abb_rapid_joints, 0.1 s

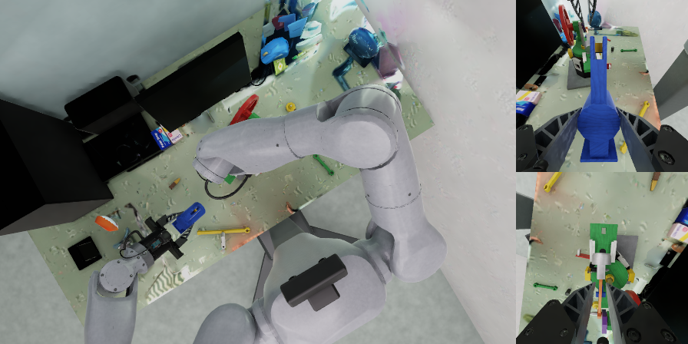R joints 34 -88 -41 -98 64 41 46, 348 15 219, 4 -12 -99, 92 39 -1, 14. L joints 51 10 -14 -114 -46 -13 -45, 265 241 181, 18 -74 -65, -98 -21 -3, 46. Camera 247 5 1154, 4 -2 -100, -50 -87 0
T_ROB_R: MoveAbsJ [33.7,-87.9,-41.5,-97.7,63.6,40.8,46.2], vmax, fine, tool0;
T_ROB_R: g_MoveTo 13.6;
T_ROB_L: MoveAbsJ [50.6,10.3,-14.4,-113.5,-46.3,-12.8,-45.2], vmax, fine, tool0;
T_ROB_L: g_MoveTo 46.0;

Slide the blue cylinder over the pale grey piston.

T_ROB_R: g_MoveTo 12.7;
T_ROB_L: MoveAbsJ [56.6,6.6,-19.9,-114.0,-52.4,-19.1,-44.1], vmax, fine, tool0;
T_ROB_L: g_MoveTo 0.0;
